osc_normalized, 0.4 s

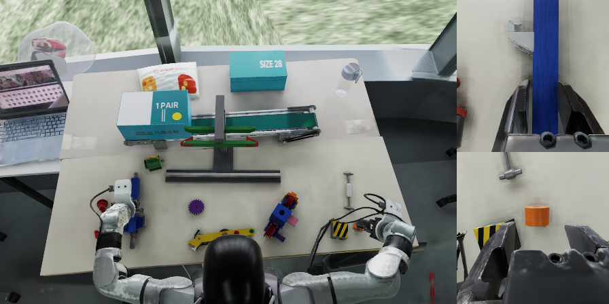R 195 -404 52, 33 14 -93, -36 -90 -26, 51. L 315 333 19, 50 3 -87, 6 -100 0, 24. Camera -30 8 1063, 45 0 -90, -3 -100 -2

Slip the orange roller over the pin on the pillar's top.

[0.000, 0.000, 0.000, 0.000, 0.000, 0.000, -0.27, 0.003, 0.001, 0.002, -0.007, -0.002, -0.003, 1.00]
